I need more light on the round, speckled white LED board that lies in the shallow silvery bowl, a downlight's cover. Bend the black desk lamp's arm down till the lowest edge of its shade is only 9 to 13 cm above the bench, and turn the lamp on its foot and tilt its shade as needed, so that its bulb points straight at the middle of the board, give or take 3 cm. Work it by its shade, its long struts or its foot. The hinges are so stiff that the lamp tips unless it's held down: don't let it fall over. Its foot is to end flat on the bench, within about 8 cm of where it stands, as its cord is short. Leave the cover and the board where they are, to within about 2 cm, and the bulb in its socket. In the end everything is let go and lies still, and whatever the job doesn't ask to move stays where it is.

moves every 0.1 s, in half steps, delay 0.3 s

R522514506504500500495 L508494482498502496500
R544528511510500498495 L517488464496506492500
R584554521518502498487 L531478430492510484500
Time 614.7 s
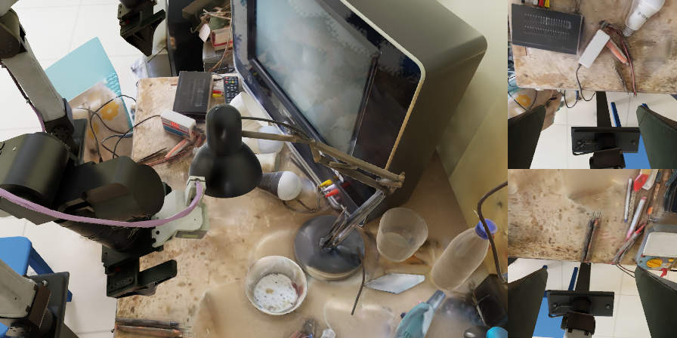C552 R464658327546588509515503401087 L444658462547588507515499401087

R606574534526502498489 L541466409488512476500
R617584542532502500484 L546458395484512470500
R615586546536502503489 L542452391482510468500
R615582548536502501484 L540450389480510468500
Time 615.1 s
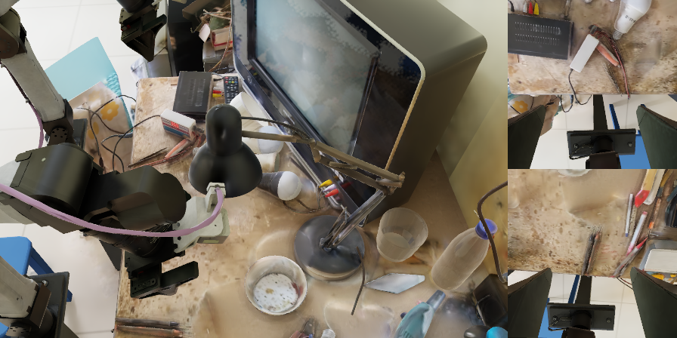C552 R474664328549587512515506401075 L448658455550587503510497400087

R615580550536502499489 L538452389480510472500
R613580552538504501484 L538454393480508474500
R613582554538504501489 L540454395480508474500
R613580562538502501484 L544452397480508472500
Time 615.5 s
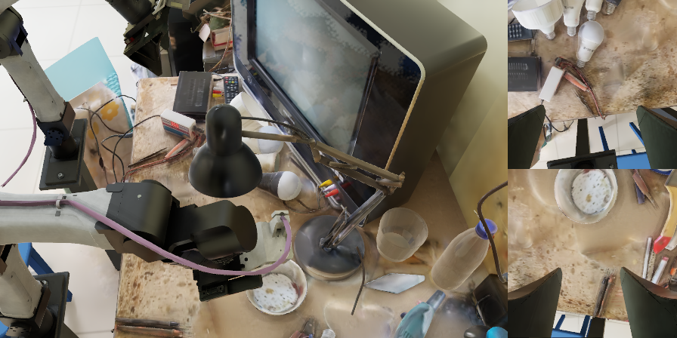C552 R496679333551583523513519403055 L457652437563577491498490401087

R617568568538502497489 L546456397482508474500
R619556580538500493483 L546460397484508476500
R617552588538500493489 L548464397484508476500
R615556592538500493484 L547460399484508476500
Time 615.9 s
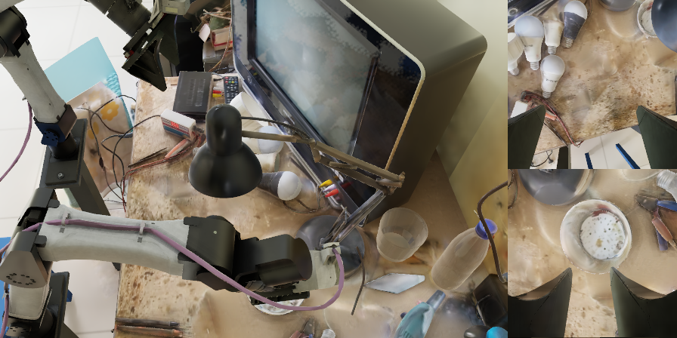C552 R516697338551579534510534407035 L464645417572565477486481403087

R613560592538500495489 L545458401484508476500
R601554583536500497489 L543460409486508478500
R591548577534500496495 L539462417486508478500
R569526563528500496493 L531466438490506482500
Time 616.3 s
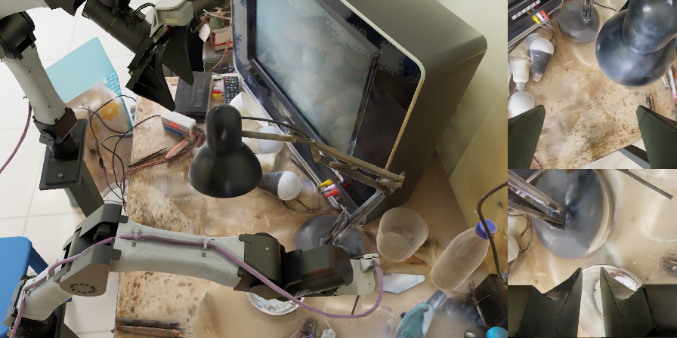C552 R536711349555570545510548413014 L472640399578552466475476406087

R553508553522500496500 L521470456492504486500
R531488538516498494500 L512476476494500490500
R518478528510496494500 L508476488496498492500
R510478524508496494500 L506478494496498494500
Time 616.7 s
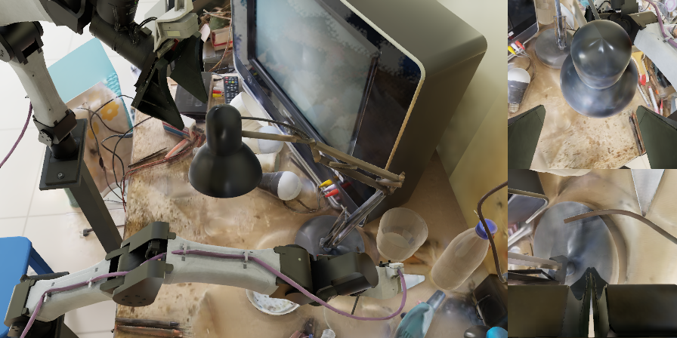C552 R550724357556564553508560420000 L477637386580542459467474409087

R508480522506496494500 L504480494496498496500
R506486520506496496500 L504482494
R504488520504496496500 L504484494
R506488518504496496500 L502488496
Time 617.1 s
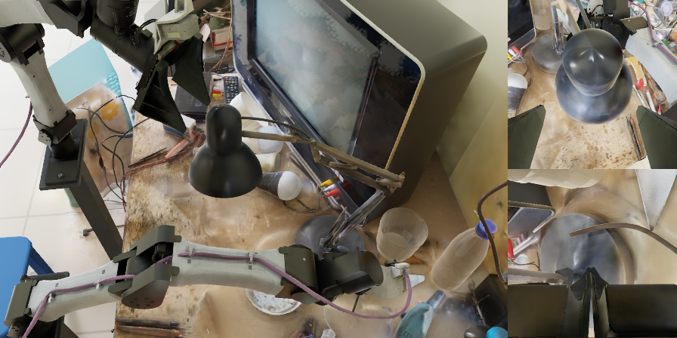C552 R552723359557561555508562422000 L478636384581541458466474410087

R504492512 L502494498
R502496506
hold
hold
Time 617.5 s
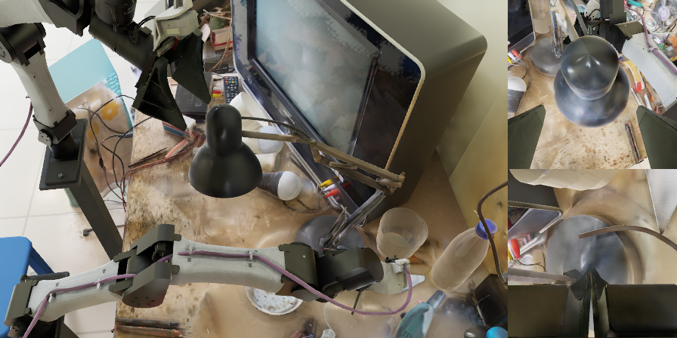C552 R553722361557560557510564423000 L479634384582539458467473410087

R500504498
R500504498
R500504498
hold
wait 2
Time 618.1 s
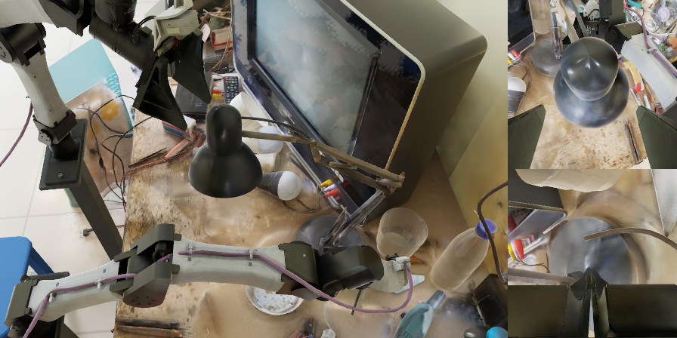C552 R553721362557559557510564424000 L479634384582539458467473410087

R500508496 L514504492
R500516496 L526512486
R498532496 L550526473
R494550496 L567538465502502500500
R486564494500500508500 L569538463
R486564494500500508500 L562538469
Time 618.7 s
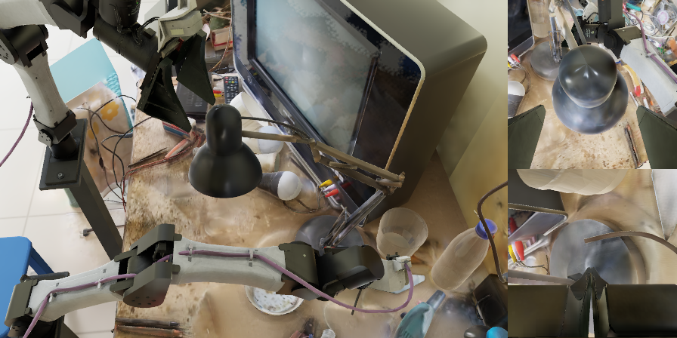C552 R554721362558557557512564424000 L482634382582538458467472410087

R486554494500500508500 L544522479502502500487
R488542494500500508500 L532510486502502498487
R476560488494502516500 L516500494500502498460
R464586481490506526500 L508496500500502498460
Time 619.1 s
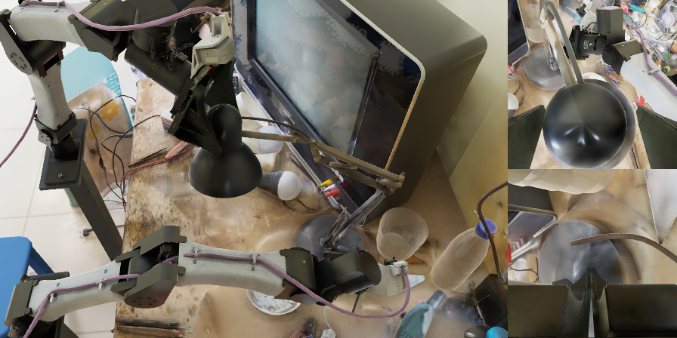C552 R554727362559557557512564424000 L493641376582539458467473410085

R450622477486508534500 L504498502502502498460
R438654471481510542500 L502496500500502498460
R421688465477510552500 L502496500500502498460
R405722459471512560500 L502496500500502498460
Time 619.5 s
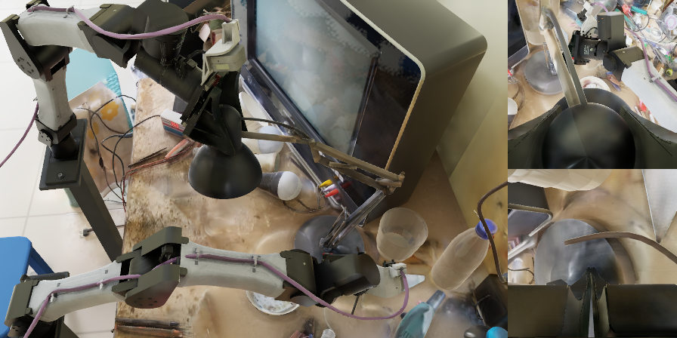C552 R554728362558557558512564424000 L496643374582539459468473409055

R387752452467512568500 L480538506510506514490
R371780446461512575500 L458580511518508530490
R371778448461510573500 L430630517522508532490
R375776450463510569500 L408676525526510530490
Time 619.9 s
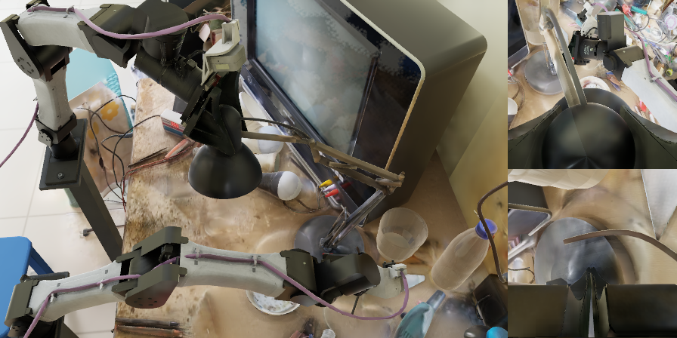C552 R553728362558558557510564424000 L496643374582539459468473409055

R377772452463508567500 L408694525526508520490
R379772452465508565500 L420702521526506514490
R379772452465508565500 L432704519526504512490
R379772454463508565500 L438712519528504512490
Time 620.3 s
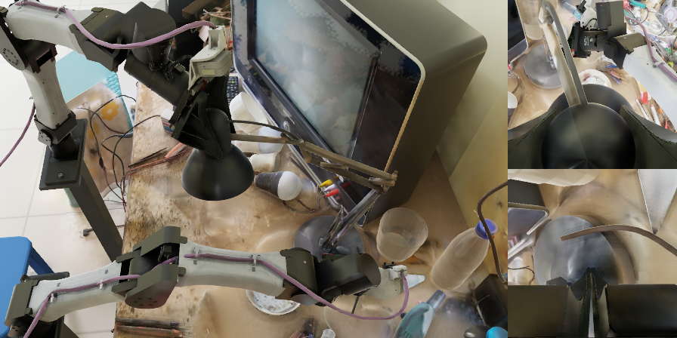C552 R552728361557561556507564423000 L488648376583536457464475410055

R379774454465508565500 L440716521528502510490
R379774454465508565500 L442716521530502508490
R379776454465508565500 L444718521530502510490
R379776454463508565500 L446722523532500510490
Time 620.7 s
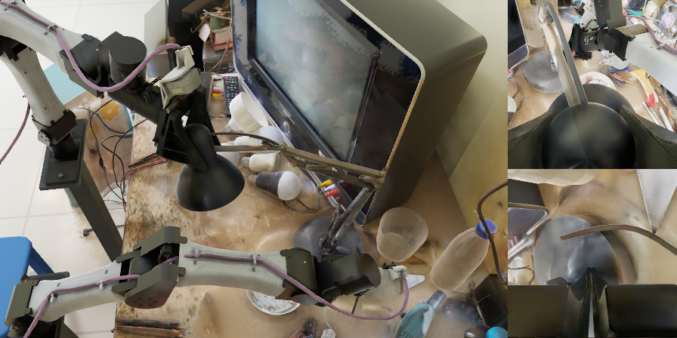C552 R552728361557561556507564423000 L483658377587521456460479411055

R379776452463508565500 L450720521532500508490
R379776452463508565500 L452716521532500508490
R379776452463508565500 L458718521534500510490
R379776452465508565500 L462716521534500508490
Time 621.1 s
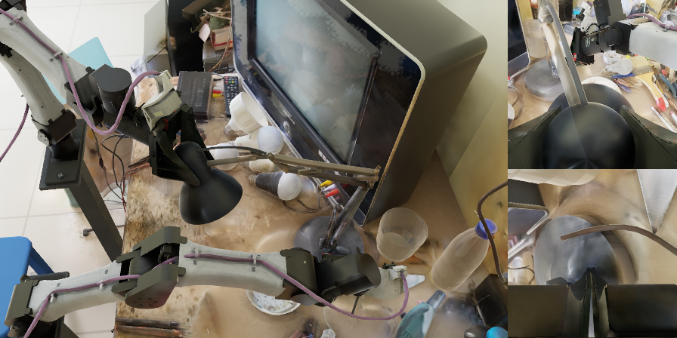C552 R552728361557561556507564423000 L479668378589507456458483411055

R379776452463508565500 L464694521534500518490
R379776452463508565500 L464672523536498529490
R377776452463508567500 L466654521536498533490
R379776452463508565500 L468648522536498533490
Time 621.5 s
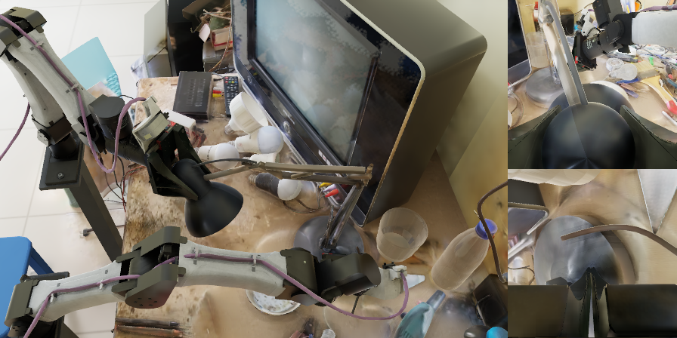C552 R552728361557561556507564423000 L478678378590492456456488411055

R395750458467506558500 L478600512524500518490
R411722463471506550500 L490552504512500504490
R438668473479504536500 L496518500506500496490
R466612484488502520500 L500484496500500490490
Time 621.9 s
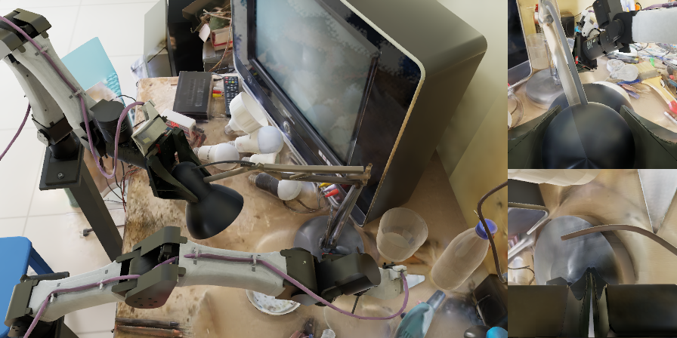C552 R552728361557561556507564424000 L478679377590490457456488411055

R484556492494498506500 L500488498502500494490
R498506500500496496500 L500492500
R496510498 L500492500
R494514496 L500492500
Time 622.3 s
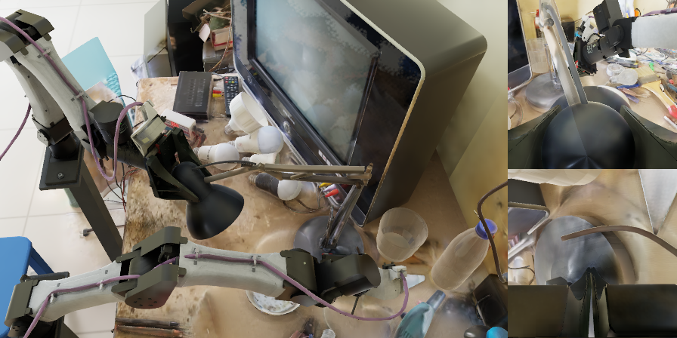C552 R553728362557560557508565424000 L478678377589488457456488411055

R492516496 L500492500
R492516496 L500492500
R492516496 L500492500
R492516496 L500492500
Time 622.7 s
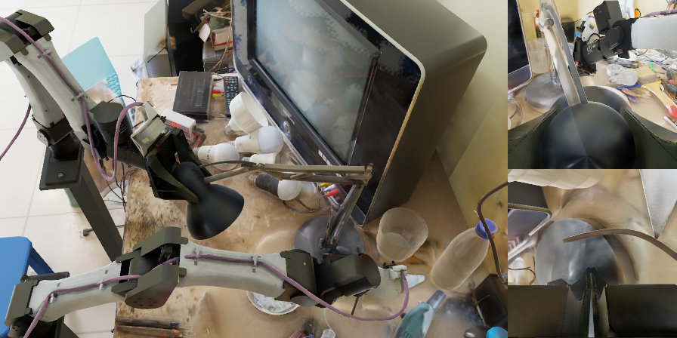C552 R553728362558558557510565424000 L478678377589487457456488411055

R492514496 L500492500
R492514496 L500492500
R492514496 L500492500
R494514496 L500492500
R494514496 L500494500
R494512496 L500494500
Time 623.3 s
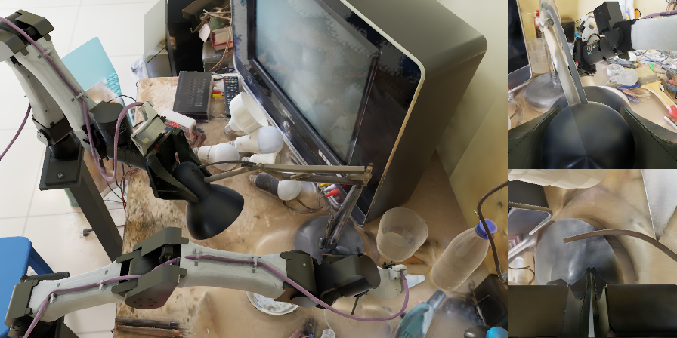C552 R553728362558558558511565425000 L478678377589487457456488411055

R494512496 L500494500
R496512496 L500494500
R496510496 L500494500
R496510496 L500494500
R496510498 L500494500
R496510498 L500494500
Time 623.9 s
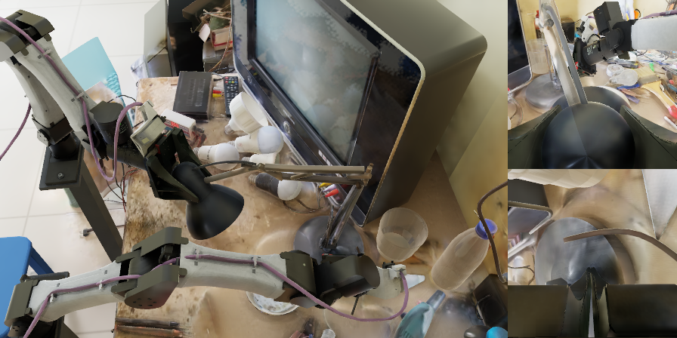C552 R553728362557558558512565425000 L478678377589487457456488411055

R498510498 L500494500
R498510498 L500494500
R498508498 L500494500
R498510498 L500494500
R498508498 L500494500
R498508498 L500496500
R488484484498502502514 L500498500
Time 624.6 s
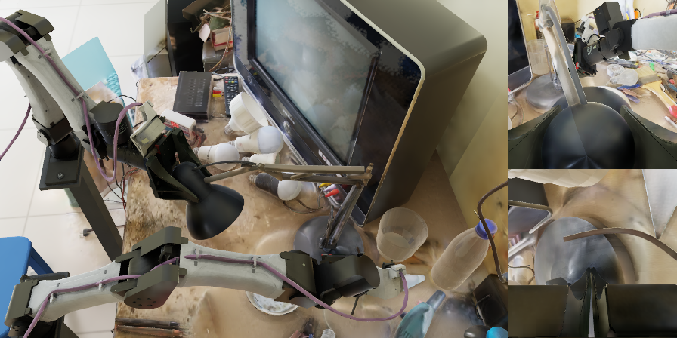C552 R553728362557558558512565425000 L478678377589487457456489411055

R480460470498502502505 L500500500
R459420441494502502505 L506504502
R449382417492504496500 L512506502500498502490
R442348395484508490514 L514508482500488504490
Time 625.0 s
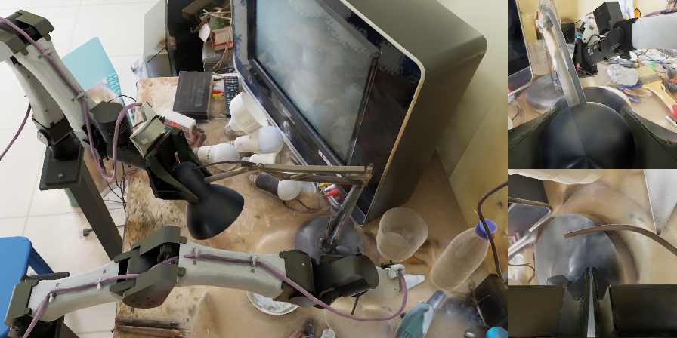C552 R551728362556559558511565424004 L478678377589487457455490411055

R444318387478510482512 L517512462500478504490
R444300387472510476518 L521516454500468506490
R442302389468508474512 L523526458498464510490
R434320389466508476519 L525532464498460512490
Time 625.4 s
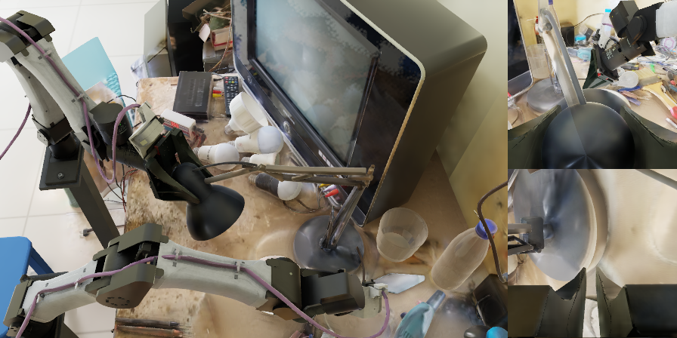C552 R535725349546572553498560420013 L479677375589485457456492411056

R428336389464510479513 L524536466496458512490
R416342395462512481519 L530538472496456512490
R409344403462512481512 L534540479494454512490
R399342417462512481519 L538542485494454512490
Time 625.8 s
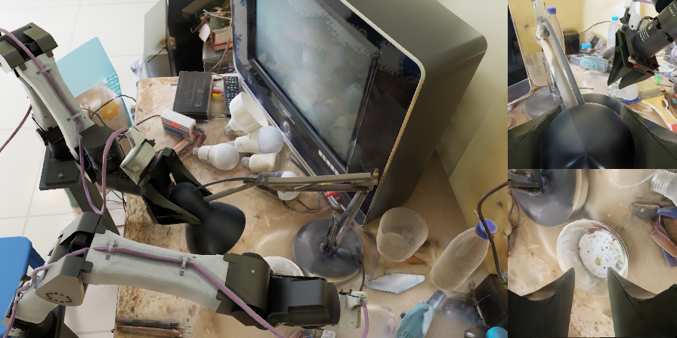C552 R518705332545580539493547412036 L480674362593483467466495406056

R393346424462512481512 L540544487496452512490
R389352428460512481519 L530546506498462512490
R385356430460512483512 L522544524496472512490
R393368434462512483516 L510540532496480512490
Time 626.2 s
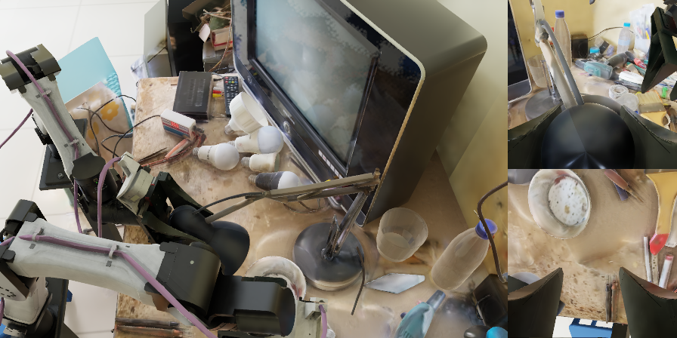C552 R498688318542588523487530406060 L482673351597482481480494402056

R407374437464512481509 L504534526494482510490
R441388449470510476509 L504534528494482510490
R463398459474508474500 L506532528494484510490
R486418476482506474500 L508528530494484510490
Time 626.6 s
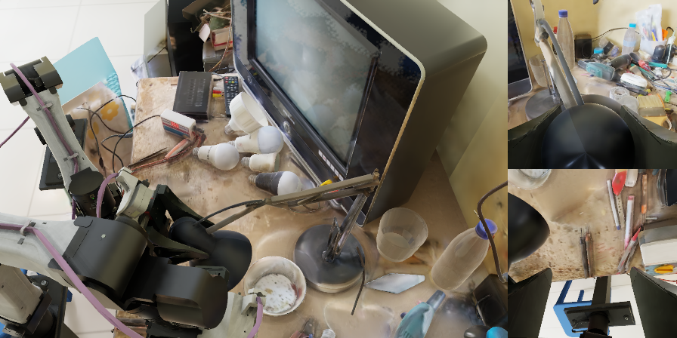C552 R475674309536593507483514402081 L483674347597482486485494401056

R500432484486504474500 L510528530494484510490
R508438490490504474500 L510528530494484510490
R508438494492504474500 L508526530494484510490
R510438494494506472500 L510524528494486508490
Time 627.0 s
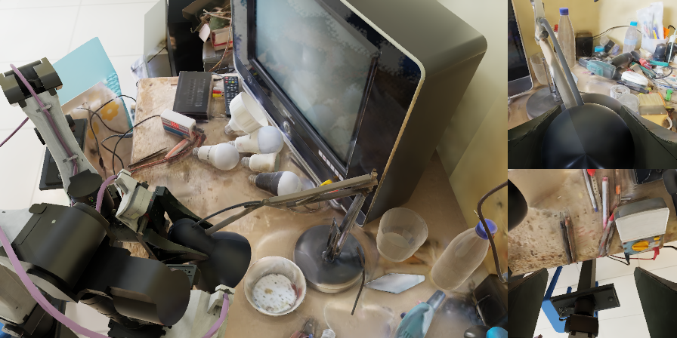C552 R467668303535593497482504402086 L482675347598482487486494401056

R512440494494506472500 L510520528494486506490
R510448496496506476500 L512518528494488506490
R506464500498504484500 L512518526494488506490
R504484502500502492500 L512516526494488504490
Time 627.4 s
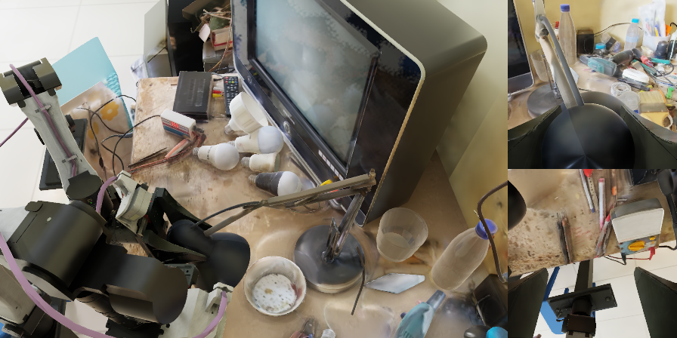C552 R467664302539592495481503402086 L482676347598484488487494401056

R504498500 L512512524494490504490
R504502500 L512512522496490502490
L510512522496492502490
L510510520496492502490
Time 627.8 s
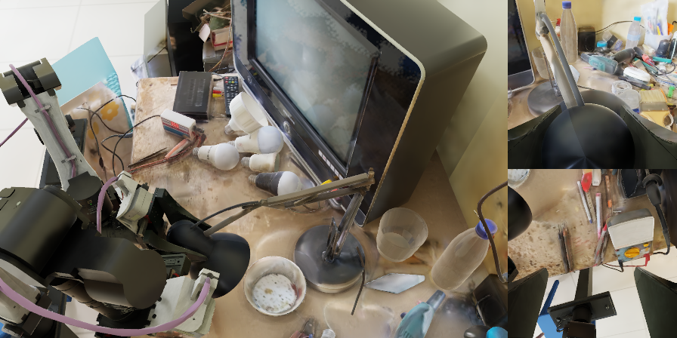C552 R468660302546589493480502402086 L481676348598485489488493401056

L508508518496494502490
L506506512
L502506506
L498504502
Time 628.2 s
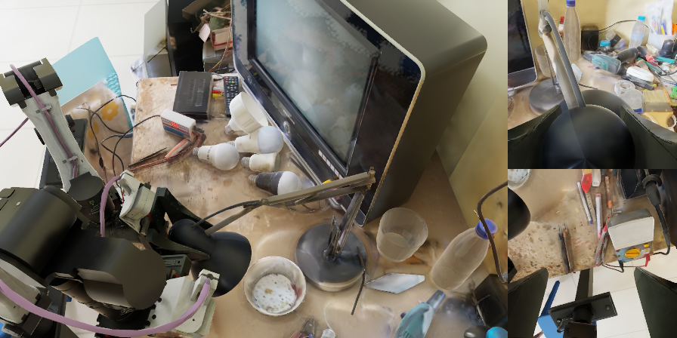C552 R468660302546589492480502402086 L483677350599486492491491401056

L498504498
L498504496
L498502496
L498502496
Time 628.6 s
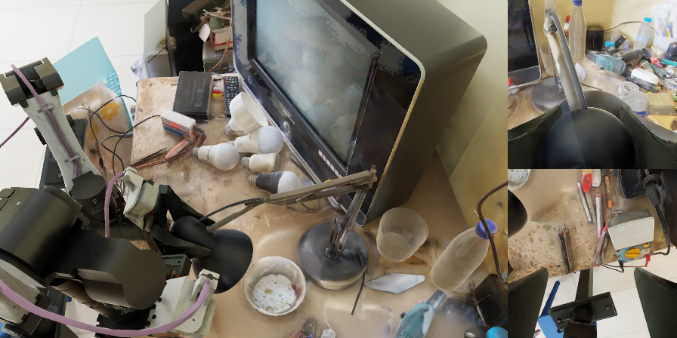C552 R468660302546589493480502402086 L483677351599486494493490401055

L498502496
L498502496
L498502496
L498502496
L498502496
L498502498502502500533
L498502498502502500532
L498502494502502500528
L485494466502514498500
L485494466502514498500
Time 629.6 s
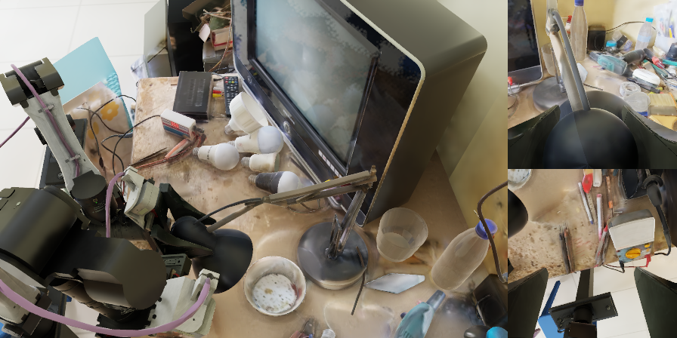C552 R468660302546589493480503402086 L484678353599486497496490401073

L485494466502514498500
L486494468502512498500
L470482474502512498500
L454470479500510498500
L424446489500510498500
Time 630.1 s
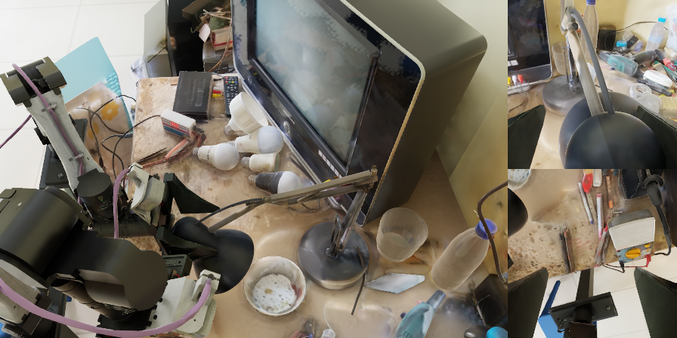C552 R468660302546589493480503402086 L485678355599487500499490400087

L402422501498506498500
L400416511
L406424515
L432454515
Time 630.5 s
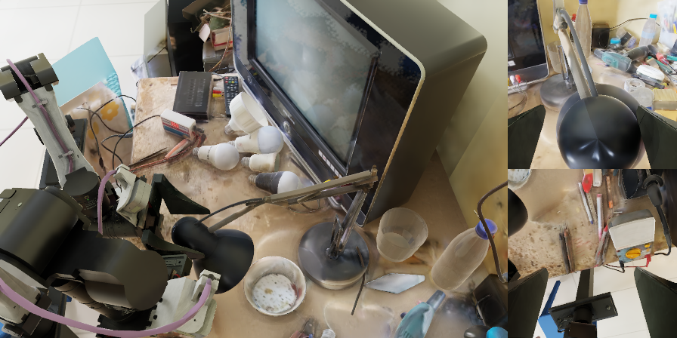C552 R468660302546589493480503402086 L478675353599487495494493400087

L450474513
L470490510
L482496506
L488498504
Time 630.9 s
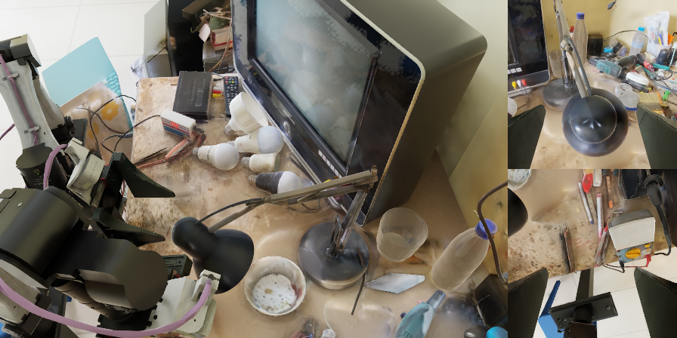C552 R468660302546589493480503402086 L464662354599485495493490401087

L490498502
L490496500
L490496500
L490494498
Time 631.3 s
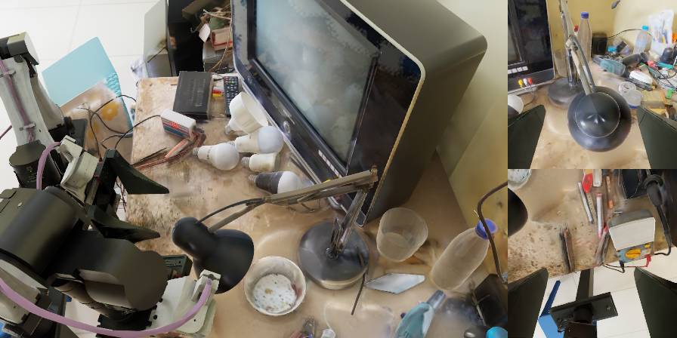C552 R468660302546589493480503402086 L463662355599486496495491401087

L494496498
hold
hold
hold
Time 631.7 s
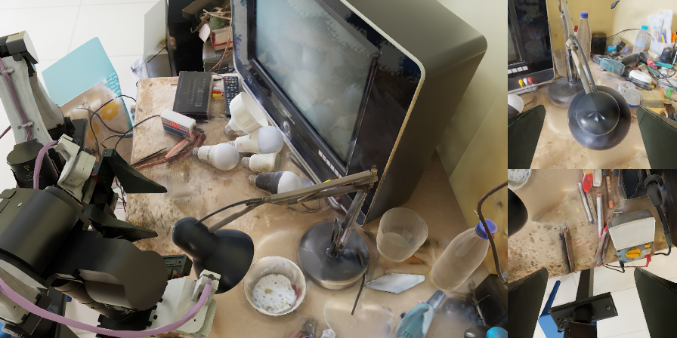C552 R468660302546589493480503402086 L462662355599486495494491401087

hold
hold
hold
hold
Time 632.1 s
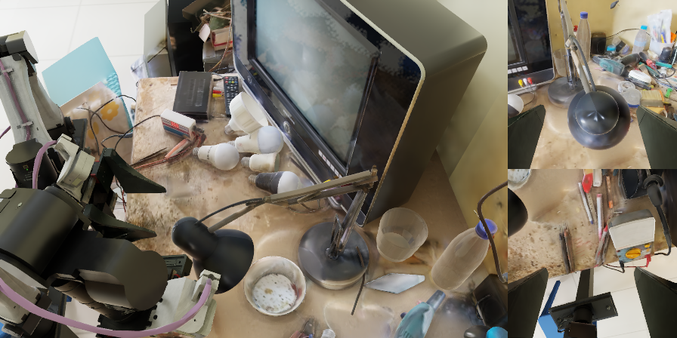C552 R468660302546589493480503402086 L462662355599486495494491401087

hold
hold
hold
hold
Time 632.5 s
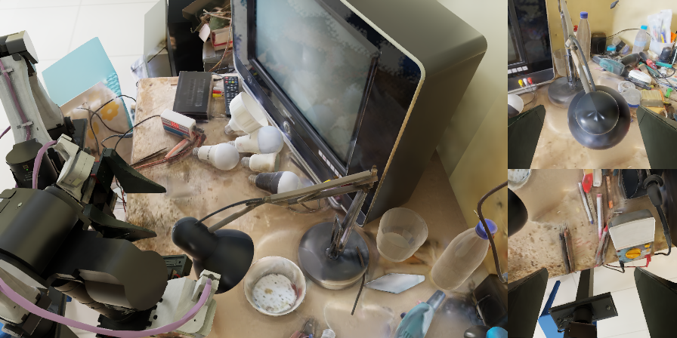C552 R468660302546589493480503402086 L462662355599486495494491401087

hold
hold
hold
hold
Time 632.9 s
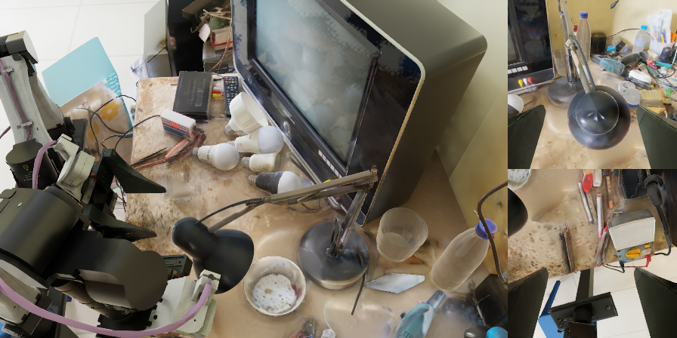C552 R468660302546589493480503402086 L462662355599486495494491401087

done
